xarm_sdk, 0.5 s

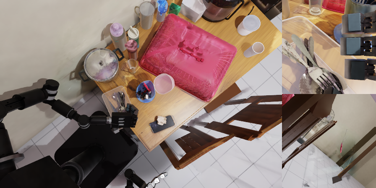R 342 -470 185, 93 -1 -35, 2 100 1, 114, tips -112 -40 144, -162 -174 130, -136 -195 131, -109 -214 123. L 438 21 84, 30 51 -81, 94 -28 18, 22, tips -112 69 128, -96 96 120, -71 113 123, -49 132 117. Camera 507 -60 1286, 8 8 -99, 69 -72 0
right.set_servo_cartesian([341.5, -470.2, 185.3, 177.6, 69.2, 176.8])
right.set_gripper_position(850)
right.move_thumb(-111.8, -40.3, 144.2)
right.move_index(-161.8, -173.9, 130.4)
right.move_middle(-135.9, -195.2, 130.7)
right.move_ring(-109.5, -214.4, 122.9)
left.set_servo_cartesian([437.9, 20.7, 84.3, 167.7, -34.4, 80.2])
left.set_gripper_position(162)
left.move_thumb(-112.3, 69.5, 127.6)
left.move_index(-96.3, 96.3, 120.1)
left.move_middle(-71.4, 113.5, 123.5)
left.move_ring(-49.0, 132.2, 117.1)

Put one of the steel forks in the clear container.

right.move_index(-161.5, -173.7, 130.5)
right.move_middle(-135.7, -194.9, 130.8)
right.move_ring(-109.1, -214.0, 123.1)
left.set_servo_cartesian([445.4, 23.1, 179.5, 164.9, -24.3, 92.3])
left.set_gripper_position(232)
left.move_thumb(-112.4, 67.2, 129.4)
left.move_index(-102.3, 104.4, 126.5)
left.move_middle(-78.3, 122.9, 127.6)
left.move_ring(-55.4, 141.7, 121.0)
